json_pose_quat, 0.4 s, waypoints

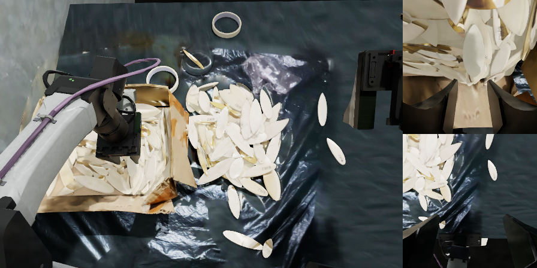R 277 -275 315, 50 0 -87, 0 -100 0, 87. L 281 174 80, 3 -4 -100, 0 -100 4, 40. Camera 98 2 699, 36 -1 -93, -2 -100 0
{"right": {"position": [0.277, -0.275, 0.315], "rotation": [0.001, 0.966, 0.000, 0.259], "gripper": 0.087}, "left": {"position": [0.281, 0.174, 0.080], "rotation": [0.021, 1.000, 0.001, 0.015], "gripper": 0.040}}

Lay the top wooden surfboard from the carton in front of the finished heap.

{"left": {"position": [0.274, 0.171, 0.043], "rotation": [0.025, 1.000, 0.003, 0.017]}}
